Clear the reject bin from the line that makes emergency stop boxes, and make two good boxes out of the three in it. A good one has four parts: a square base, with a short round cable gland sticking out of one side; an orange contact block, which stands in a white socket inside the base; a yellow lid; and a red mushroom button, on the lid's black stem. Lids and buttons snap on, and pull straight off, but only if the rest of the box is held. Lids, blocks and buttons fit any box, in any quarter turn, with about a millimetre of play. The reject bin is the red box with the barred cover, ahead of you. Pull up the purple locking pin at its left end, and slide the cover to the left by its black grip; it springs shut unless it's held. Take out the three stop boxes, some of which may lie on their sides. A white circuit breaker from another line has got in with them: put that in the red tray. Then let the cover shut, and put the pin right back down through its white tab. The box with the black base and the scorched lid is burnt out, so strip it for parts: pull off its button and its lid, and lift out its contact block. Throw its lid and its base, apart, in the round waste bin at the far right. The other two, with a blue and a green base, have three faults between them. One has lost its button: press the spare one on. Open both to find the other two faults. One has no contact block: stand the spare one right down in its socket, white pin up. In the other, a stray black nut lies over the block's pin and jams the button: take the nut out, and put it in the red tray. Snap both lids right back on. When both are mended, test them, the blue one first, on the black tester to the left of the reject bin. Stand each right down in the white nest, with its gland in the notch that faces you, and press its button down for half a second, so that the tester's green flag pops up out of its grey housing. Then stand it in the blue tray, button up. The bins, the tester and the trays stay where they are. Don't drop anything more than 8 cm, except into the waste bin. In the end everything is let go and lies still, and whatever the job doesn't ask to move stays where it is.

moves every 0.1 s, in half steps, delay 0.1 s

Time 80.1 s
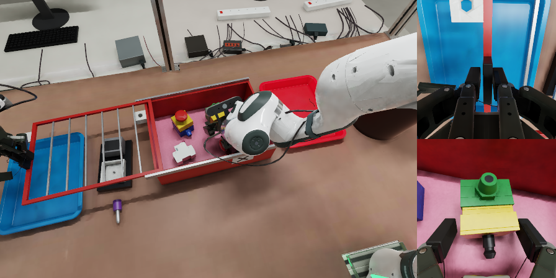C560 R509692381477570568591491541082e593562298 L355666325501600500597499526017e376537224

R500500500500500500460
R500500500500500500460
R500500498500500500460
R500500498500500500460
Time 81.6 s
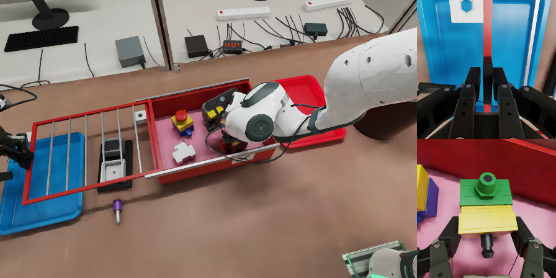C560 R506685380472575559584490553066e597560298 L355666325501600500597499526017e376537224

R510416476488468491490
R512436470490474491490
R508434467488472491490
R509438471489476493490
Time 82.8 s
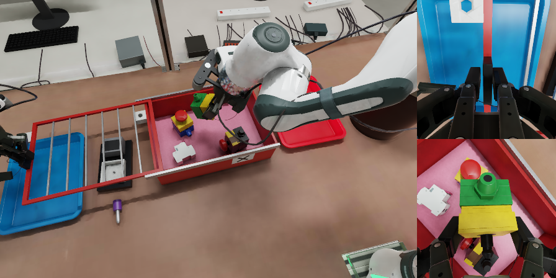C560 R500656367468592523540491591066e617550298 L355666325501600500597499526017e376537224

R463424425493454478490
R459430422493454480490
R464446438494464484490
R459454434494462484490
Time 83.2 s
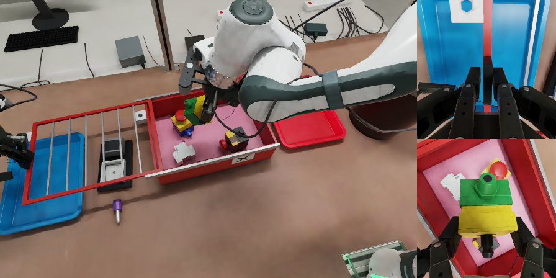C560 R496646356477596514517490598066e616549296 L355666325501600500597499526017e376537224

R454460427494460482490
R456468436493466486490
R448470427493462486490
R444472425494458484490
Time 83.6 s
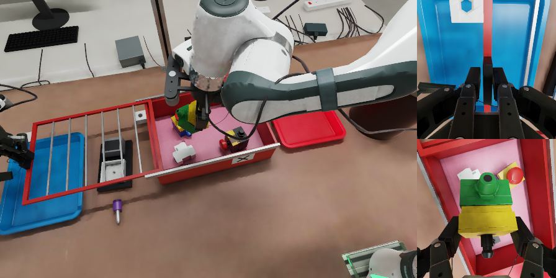C560 R492641347485598511500488599066e611549294 L355666325501600500597499526017e376537224

R453478439493464488490
R448482436495462486490
R446484433498458483490
R455488448499464485490
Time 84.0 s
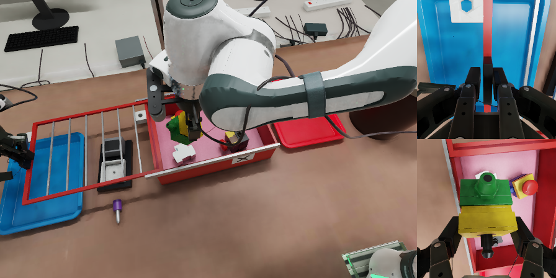C560 R487639337492599508482491598066e605551294 L355666325501600500597499526017e376537224

R447492440502462484490
R446494435504458483490
R455494450503464486490
R451498441504462484490
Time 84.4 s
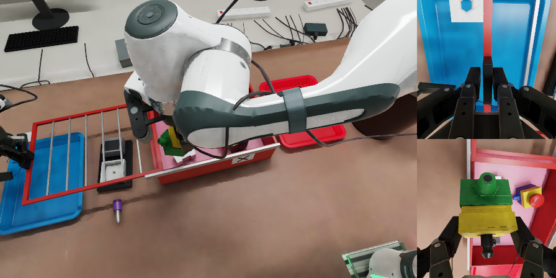C560 R481638328500600509465491593065e598554293 L355666325501600500597499526017e376537224

R448500436504458483490
R457500450503464486490
R451504441506462485490
R450510434508458483490
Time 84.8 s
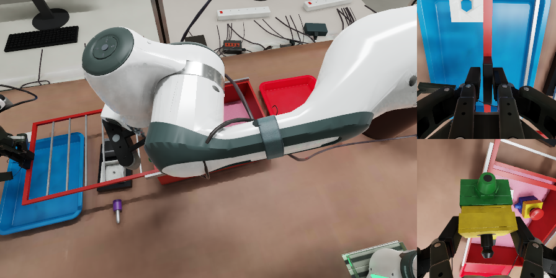C560 R476639319506599513450491586065e589558290 L355666325501600500597499526017e376537224

R458506446506464485490
R454512437508462485490
R452516435508458483490
R458514444507462487490
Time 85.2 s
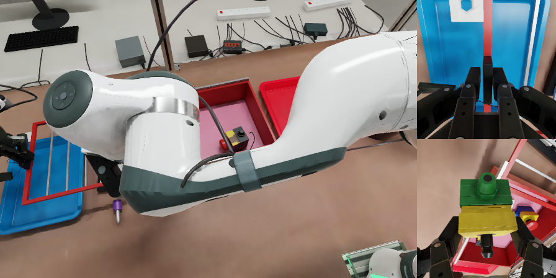C560 R470642310511597520436492576065e582562286 L355666325501600500597499526017e376537224

R457522440510460486490
R456528438512458484490
R463522448510464486490
R460530443512460486490
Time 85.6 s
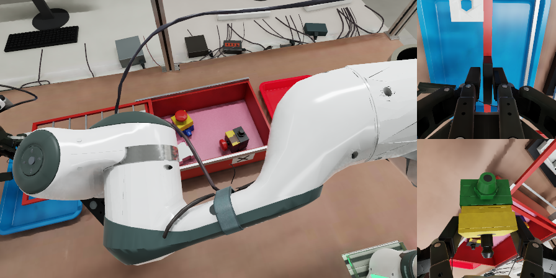C560 R465647302513595528423492563065e575566281 L355666325501600500597499526017e376537224

R459536440514456487490
R468526455511462488490
R466536453515460489490
R464544452517454488490
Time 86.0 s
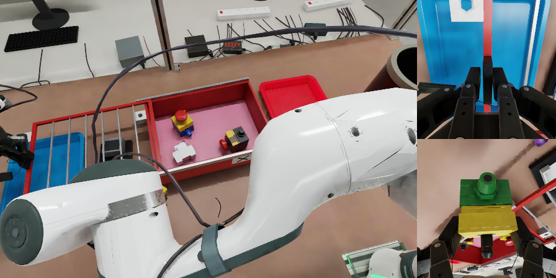C560 R461654294513592537413492549065e570570276 L355666325501600500597499526017e376537224

R470532464513462491490
R471544460515458491490
R472550462518454492490
R473560467522446493490
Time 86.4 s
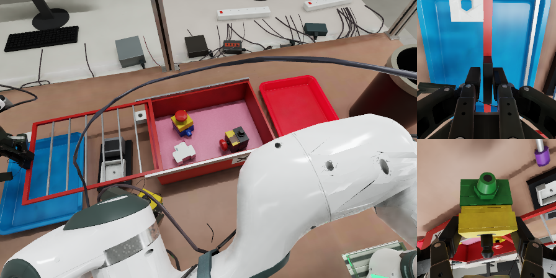C560 R457661289510588546406493534065e567574272 L355666325501600500597499526017e376537224

R478568464526444494490
R485570468526442494490
R490568473528442495490
R495564478529442493490
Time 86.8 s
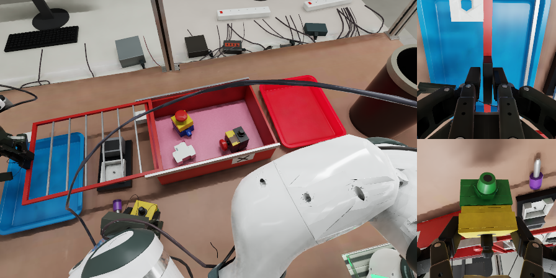C560 R453672285498581558401491509065e565576270 L355666325501600500597499526017e376537224

R498556481526446494490
R502540484520458493490
R503530488516468496490
R502522490511476497490
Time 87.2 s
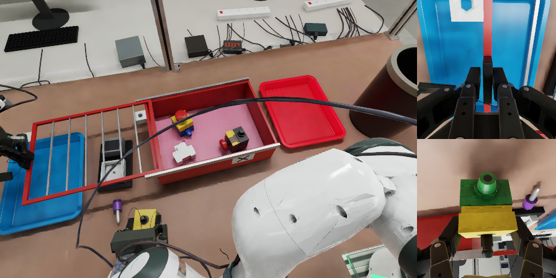C560 R452683282485574565401493486065e564576269 L355666325501600500597499526017e376537224

R500518492509480496490
R500516492507484498490
R500510492507486498490
R500504492505490497490
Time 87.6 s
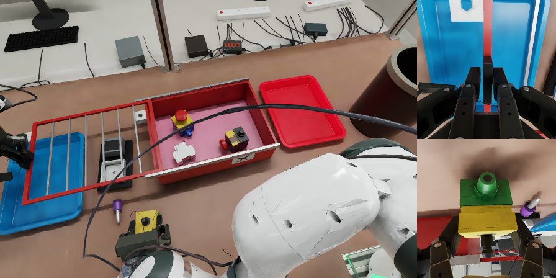C560 R451686282481572567402494479065e564577269 L355666325501600500597499526017e376537224

R502498492502492499490
R502494492502494499490
R502494492502494499490
R502500492502494499490
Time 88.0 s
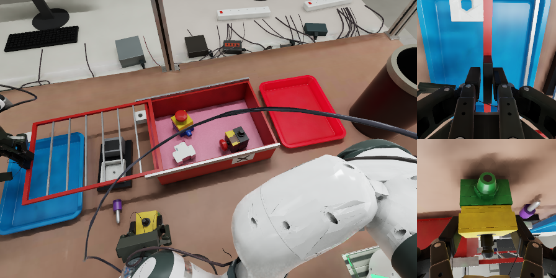C560 R451687282480572567403494478065e564577269 L355666325501600500597499526017e376537224

R503504495502494499490
R505504497
R504506499
R504510501
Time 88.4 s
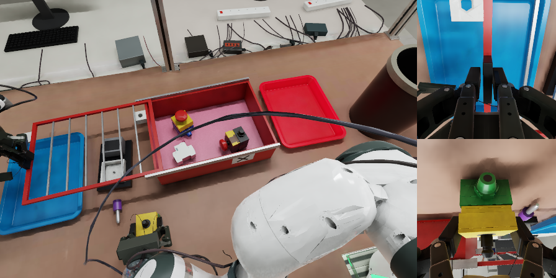C560 R451689281480571567403495476065e563577268 L355666325501600500597499526017e376537224

R502508500
R502508499
R504508499
R504508499
R504508499
R504508499
R504508499
R505510497
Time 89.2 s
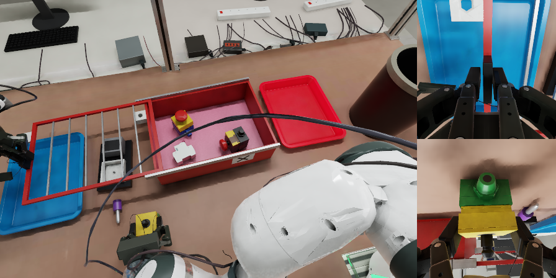C560 R451689281479570568403495475065e563578268 L355666325501600500597499526017e376537224

R505510497
R505510497498500500518
R505510497498500500518
R505510497498500500518
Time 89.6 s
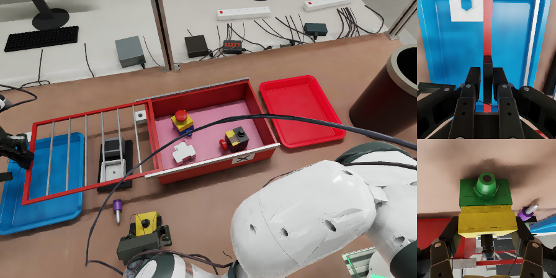C560 R451689281479570568403495475068e563578268 L355666325501600500597499526017e376537224

R505508497498500500512
R505502497
R503498497
R500496498
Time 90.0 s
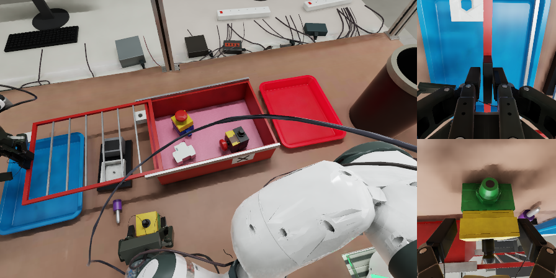C560 R451690281479571567403495474082e563578268 L355666325501600500597499526017e376537224

R500496498
R500496498
R500496498
R500496498
hold
R501478502
R503458505
R505432514495496497500
R511412521491494494500
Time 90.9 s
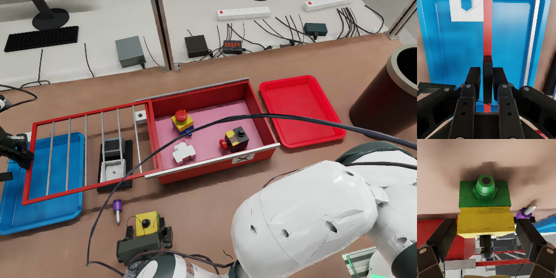C560 R450688281478571567404494474082e564576268 L355666325501600500597499526017e376537224

R520402536486490490500
R527398548484488490500
R535406568484486488500
R542414582486486488500
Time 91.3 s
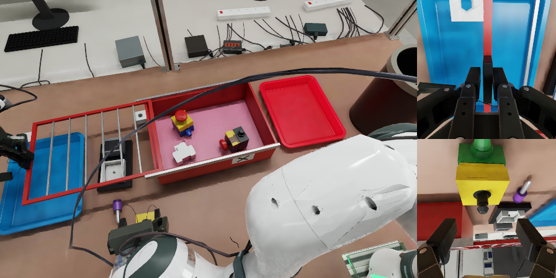C560 R450674285477575562404494472082e570568271 L355666325501600500597499526017e376537224

R544434587486486488500
R544450587486486488500
R538468565490488491500
R534478562490488491500
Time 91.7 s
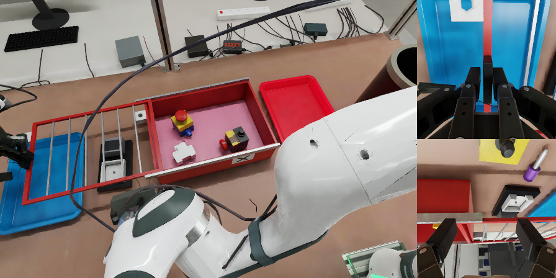C560 R453663299477579556406495467082e579560278 L355666325501600500597499526017e376537224

R534482564488488491500
R527484550490490491500
R528482561490490491500
R528484569488488491500
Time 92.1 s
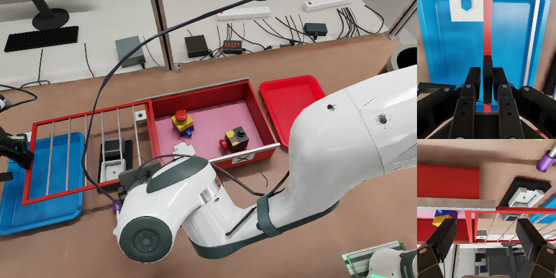C560 R457661309477583551407496464082e584558282 L355666325501600500597499526017e376537224

R524486553489490493500
R525488564489490493500
R526490570489488493500
R520490554491490494500
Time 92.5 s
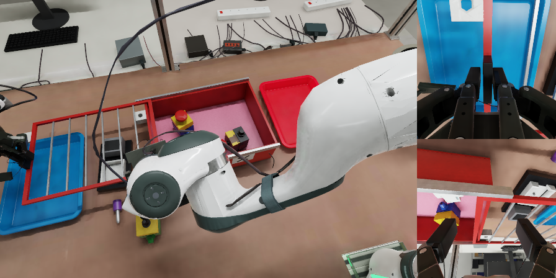C560 R460660319477586547408497461082e588558287 L355666325501600500597499526017e376537224

R519490564489490493500
R518492570487490493500
R511492556489490493500
R508496568489490495500
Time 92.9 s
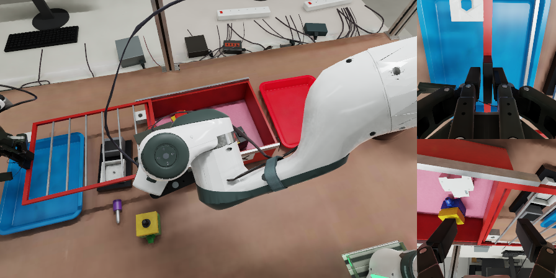C560 R464659329479588543409499458082e591558290 L355666325501600500597499526017e376537224

R507502574487488495500
R500506558486490497500
R498512567486488497500
R496518573484488496500
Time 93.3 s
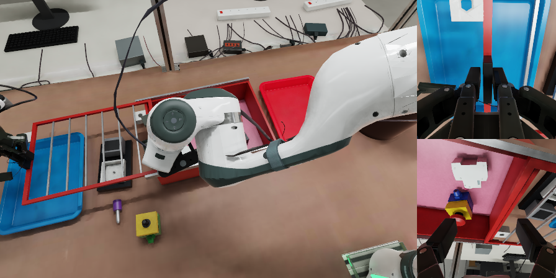C560 R468658339481590540411501455082e594558294 L355666325501600500597499526017e376537224

R494518558484490496500
R495522569484490496500
R498524576483490496500
R497522563484490496500
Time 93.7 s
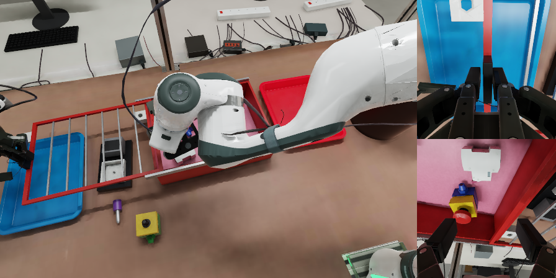C560 R470660349482592535413501451082e595562298 L355666325501600500597499526017e376537224

R501524570485490494500
R504528575483490492500
R501526562485492494500
R501530562485492494500
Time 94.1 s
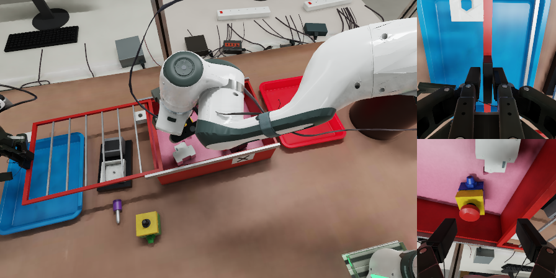C560 R472662359483594531415502448082e595567302 L355666325501600500597499526017e376537224

R501534556485492494500
R502534552485492494500
R499530547486494497500
R497524536488494497500
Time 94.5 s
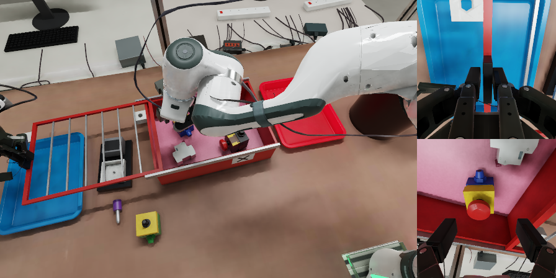C560 R473665367485595527416502446082e594572306 L355666325501600500597499526017e376537224

R496526526490496498500
R496528517490496498500
R497528514490496498500
R497528514490496498500
